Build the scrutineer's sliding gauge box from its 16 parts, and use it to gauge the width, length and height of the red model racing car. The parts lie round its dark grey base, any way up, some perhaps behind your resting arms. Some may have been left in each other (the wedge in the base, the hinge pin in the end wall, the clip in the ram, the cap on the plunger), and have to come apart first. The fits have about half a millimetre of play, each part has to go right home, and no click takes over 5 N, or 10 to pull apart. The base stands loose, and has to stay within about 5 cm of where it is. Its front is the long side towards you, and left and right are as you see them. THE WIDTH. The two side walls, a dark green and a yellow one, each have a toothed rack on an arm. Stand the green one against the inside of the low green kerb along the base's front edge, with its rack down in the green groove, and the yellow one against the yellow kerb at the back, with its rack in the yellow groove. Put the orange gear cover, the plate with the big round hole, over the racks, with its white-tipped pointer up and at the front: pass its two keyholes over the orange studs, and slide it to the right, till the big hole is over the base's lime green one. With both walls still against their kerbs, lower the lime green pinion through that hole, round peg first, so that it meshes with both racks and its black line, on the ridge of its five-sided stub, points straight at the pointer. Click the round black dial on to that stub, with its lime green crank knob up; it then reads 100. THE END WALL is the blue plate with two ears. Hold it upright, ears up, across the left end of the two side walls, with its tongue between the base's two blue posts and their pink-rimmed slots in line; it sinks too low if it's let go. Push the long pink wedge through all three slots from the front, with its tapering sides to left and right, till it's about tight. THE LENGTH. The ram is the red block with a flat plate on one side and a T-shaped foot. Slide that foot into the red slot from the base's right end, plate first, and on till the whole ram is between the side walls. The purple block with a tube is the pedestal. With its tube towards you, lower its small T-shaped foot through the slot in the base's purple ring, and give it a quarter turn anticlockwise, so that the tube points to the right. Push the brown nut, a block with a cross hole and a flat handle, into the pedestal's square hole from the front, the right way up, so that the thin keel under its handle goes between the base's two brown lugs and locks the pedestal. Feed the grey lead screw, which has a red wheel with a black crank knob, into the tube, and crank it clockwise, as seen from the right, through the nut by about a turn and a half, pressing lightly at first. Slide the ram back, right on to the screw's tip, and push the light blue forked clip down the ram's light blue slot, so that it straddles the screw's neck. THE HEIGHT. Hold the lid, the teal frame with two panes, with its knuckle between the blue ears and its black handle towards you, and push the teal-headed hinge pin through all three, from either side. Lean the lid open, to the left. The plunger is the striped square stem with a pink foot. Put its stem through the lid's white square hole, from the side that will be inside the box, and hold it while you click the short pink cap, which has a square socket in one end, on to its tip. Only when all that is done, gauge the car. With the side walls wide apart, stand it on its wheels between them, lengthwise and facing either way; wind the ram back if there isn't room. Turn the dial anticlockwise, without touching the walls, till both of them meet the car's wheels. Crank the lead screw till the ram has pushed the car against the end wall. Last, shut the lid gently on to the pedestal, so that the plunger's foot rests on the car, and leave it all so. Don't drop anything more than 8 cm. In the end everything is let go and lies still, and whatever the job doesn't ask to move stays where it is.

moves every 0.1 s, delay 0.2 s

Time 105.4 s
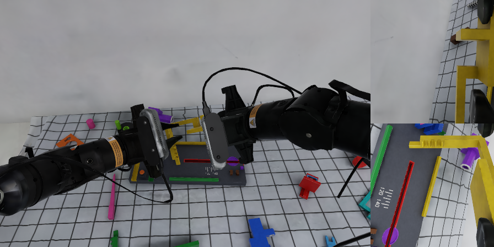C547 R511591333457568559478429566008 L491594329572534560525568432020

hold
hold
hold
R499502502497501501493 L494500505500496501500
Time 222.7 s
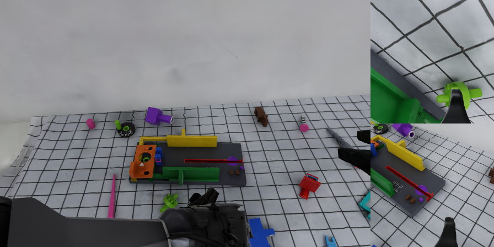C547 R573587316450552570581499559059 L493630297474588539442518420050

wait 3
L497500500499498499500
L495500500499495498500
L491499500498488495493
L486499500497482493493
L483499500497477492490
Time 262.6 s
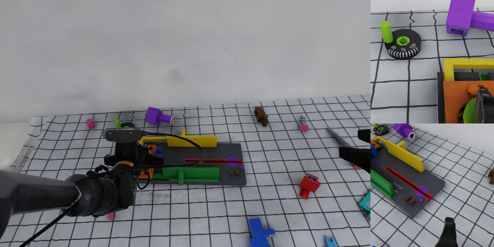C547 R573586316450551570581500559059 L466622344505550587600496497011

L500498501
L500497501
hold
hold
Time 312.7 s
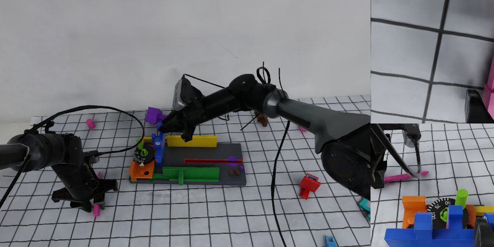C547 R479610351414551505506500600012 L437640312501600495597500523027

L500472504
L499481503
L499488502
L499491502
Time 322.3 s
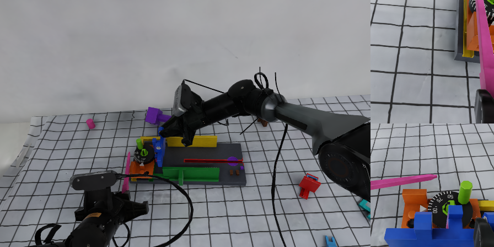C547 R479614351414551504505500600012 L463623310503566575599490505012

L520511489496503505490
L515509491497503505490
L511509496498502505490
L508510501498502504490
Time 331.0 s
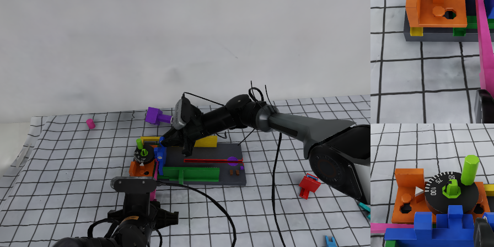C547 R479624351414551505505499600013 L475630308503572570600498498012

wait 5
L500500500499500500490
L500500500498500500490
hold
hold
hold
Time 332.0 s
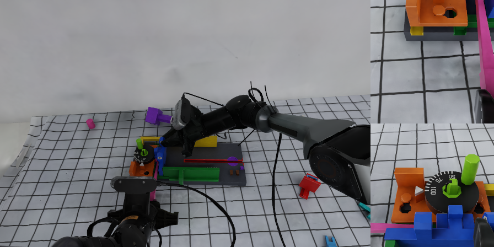C547 R479624351414551505505499600013 L474631308503573568600498498012

L501498501
hold
hold
hold
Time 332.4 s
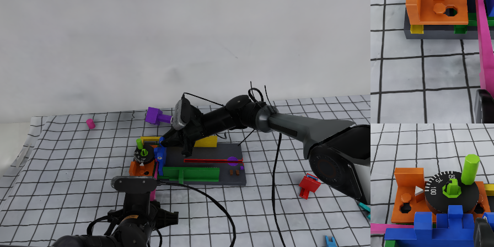C547 R479624351414551505505499600013 L475631308503573568600498498012

hold
L501498500
L501497501
L500498503
L500499504
L500500505
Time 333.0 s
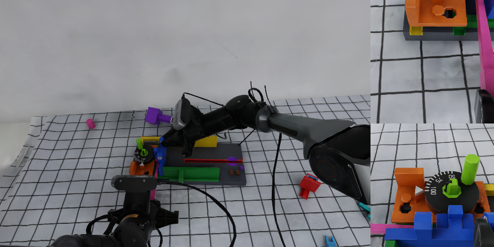C547 R479624351414551505505499600013 L475630309503573568600498499012

L501500506
L501501508
L501501509
L501502507
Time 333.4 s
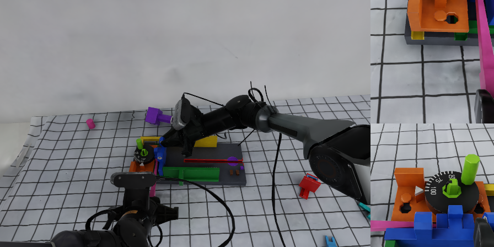C547 R479624351414551505505499600013 L475630311503573568600496500012

L501502507
L500502507
L500502505
L500502503
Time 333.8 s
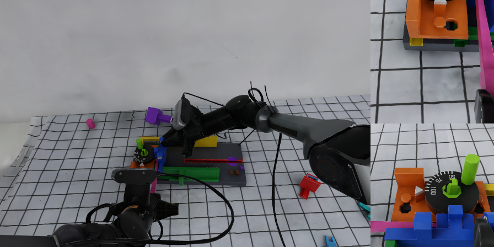C547 R479624351414551505505499600013 L475630312503574568600496500012

L500501503
L500501502
L500501502
L500501502
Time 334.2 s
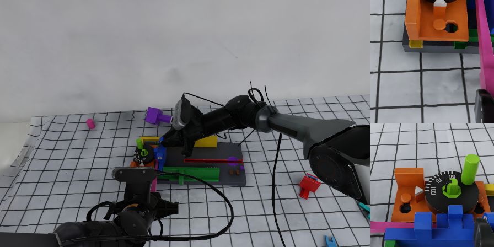C547 R479624351414551505505499600013 L475630313504574568600496499012

hold
hold
hold
hold
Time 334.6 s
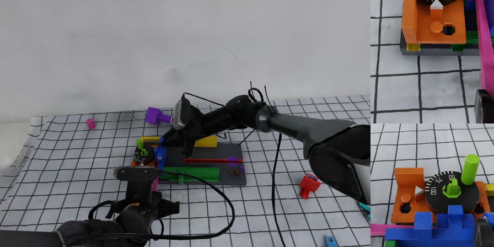C547 R479624351414551505505499600013 L475630313504573568600497498012

L499501501
L499500503
L500500507
L500500510
L501500511
L501500511
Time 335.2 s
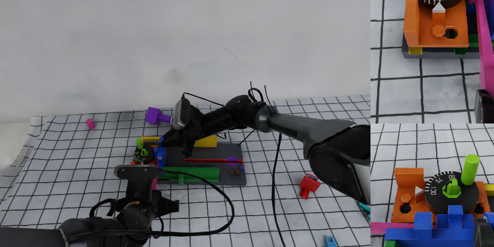C547 R479624351414551505505499600013 L475630315503573568600498498012

L501500510
L500500509
L500500508
L500500508
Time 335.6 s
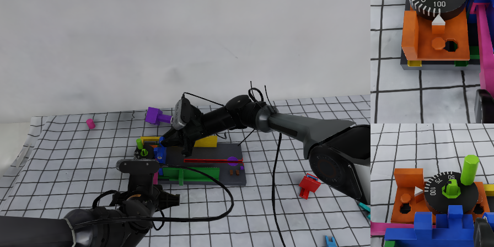C547 R479624351414551505505499600013 L475630318503573568600498498012

L500500509
L501499510
L500499506
L500499503
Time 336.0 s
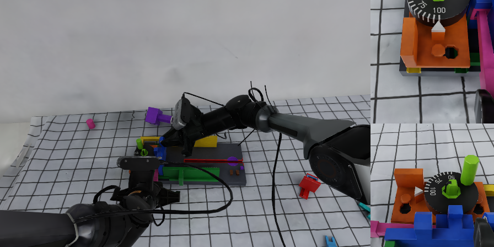C547 R479624351414551505505499600013 L475630320503573568600498498012

hold
hold
hold
hold
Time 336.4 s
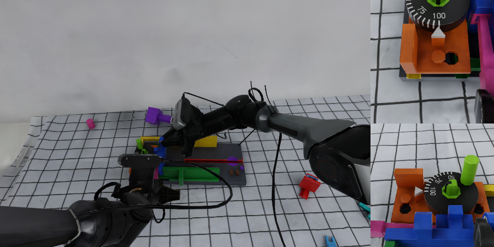C547 R479624351414551505505499600013 L475630321503573568600498497012

hold
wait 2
R500500500500500500514
R500500500500500500510
R500501500500500500507
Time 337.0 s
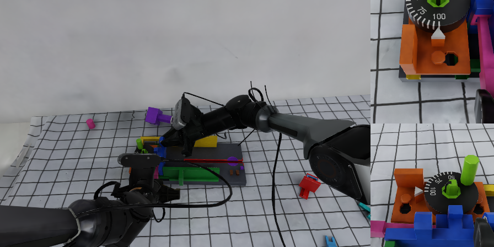C547 R479624351414551505505499600014 L475630321503573568600498497012

R503501504
R504501505
R504501504
R507498504
R510496503
R516493502
R520488501
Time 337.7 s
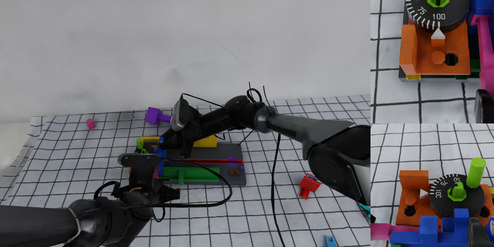C547 R479625350414551504505500600022 L475630321503573568600498497012

R521485501
R514487502
R512488502 L500500501
R511490502 L500500502500501500490
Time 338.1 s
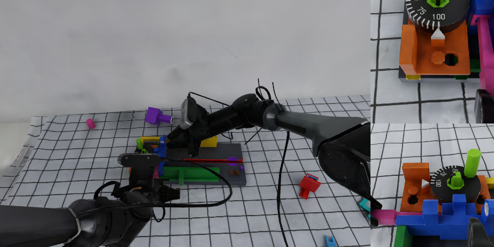C547 R484622350414551504505501600022 L475630321503573568600498498012

R512491501 L500500503
R509492502 L499500506
R506494502 L499500508500502500490
R504495502 L499500509
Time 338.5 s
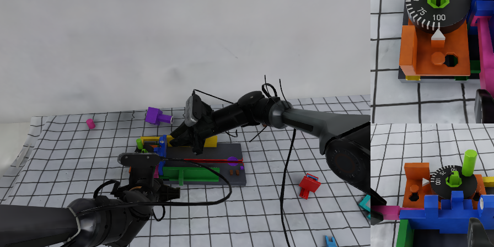C547 R486621350414551504505501600022 L476630322504574568600497498012

R504496502 L499500510500503501490
R504496502 L499500510
R503496502 L499500509
R502498501 L500500508
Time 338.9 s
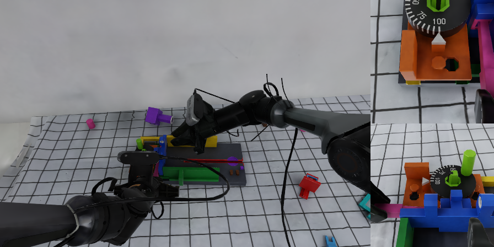C547 R487620350414551504505500600022 L475630323505574567600497496012

L500500507
L500500507
L500500507
L500500507
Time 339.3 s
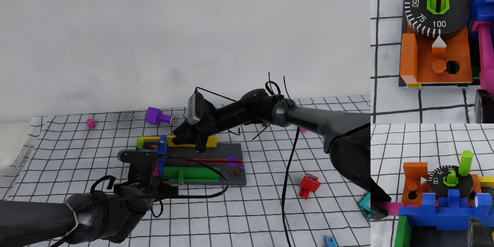C547 R487619350414551505505499600022 L475630323506574567600497495012

L500500507
L500500507
L500500507
L500500506
L500500507
L500500507
L500500507
L500500506
L500500507
L500500507
L500500506
R508500501500501498500 L501500504
R517500502499502496500 L501499501
R530500503499504493505 L501499501500500500514
R539500503498506491505 L501499502500500500510
R543501503497506490500 L501499502500500500508
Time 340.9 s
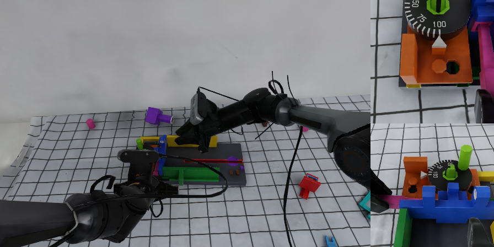C547 R493619350417555506506499600025 L475630323506574567600496495017

R545502502497507490505 L500500498500501501500
R545503500497507490500 L500499496501501501500
R545503498497507490500 L500498495
R531502499498505493500 L499498495501501501500
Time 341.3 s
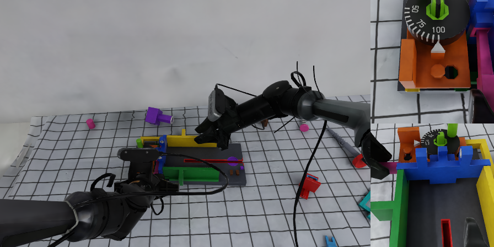C547 R506619350423563509512500599030 L475629324506574568600496496021

R531502498498506493500 L500495490503502501500
R534503496497506492500 L499493486505501501500
R541503495497507490500 L499490484506501501500
R531503498498506493500 L499493488505502501500
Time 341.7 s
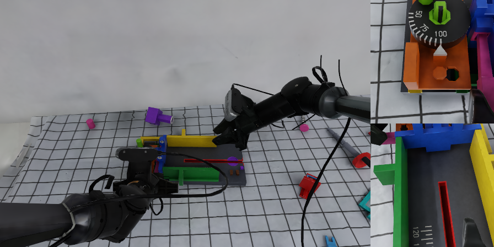C547 R518619349429569511516501599030 L475627323505571570600496497021

R532503496498506493508 L498493491503503500500
R534503493498507492508 L496493493502504500500
R541503491497508491500 L495492493501505500500
R531503495498507493500 L496496494500504500500
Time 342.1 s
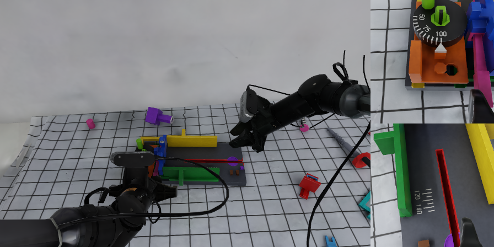C547 R529620346436575513521502598037 L474624321506567574600495496021

R531503495498507493500 L493497499497507499513
R534504492498507492500 L490497504495510498513
R541504489498508490500 L487495507493513498507
R531503493499507492500 L493497503495511499500
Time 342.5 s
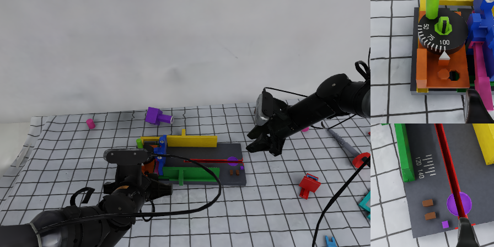C547 R542620342444582514528503596038 L470621322511568572599491493033

R531503492499507492506 L493492503497513499511
R533503490498508492506 L490486503498513497511
R540504487498509491500 L485482505499516497506
R530503492499507493500 L492487502499513499500
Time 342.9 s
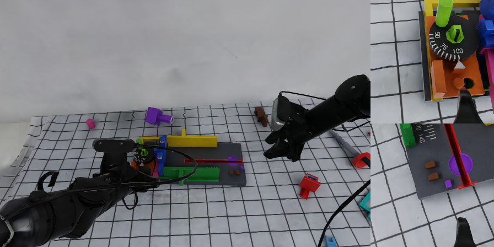C547 R550620338451586514533503594043 L466618325519570569598488486044

R530503490499507492500 L491485498501514500511
R532503486498508492500 L487481495502515499511
R538504482498509490500 L482477494503517499506
R529503489499507493500 L490483494502514500500
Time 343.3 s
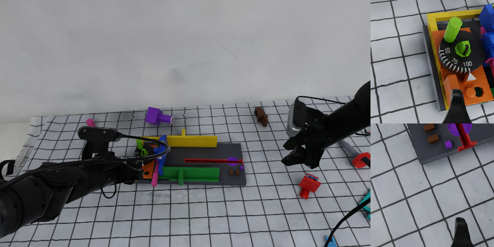C547 R561621333459590515539503592043 L460613326528569567596486475054

R529503488499507492500 L489482489503514501506
R531503485499508492500 L485480484503515502505
R536504480498509490500 L480476481505517502500
R530504485499507492500 L483476478505518503500
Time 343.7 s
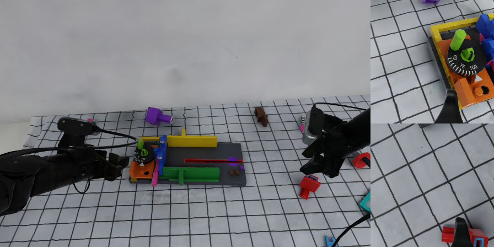C547 R570621326467593514545502590043 L453606325536566566592486463059

R521503492500506494500 L487480477505516503500
R514502497501504496500 L492484477504514503500
R510501499501504497500 L494487480503512503500
R509501500501503497500 L497490483502510502500
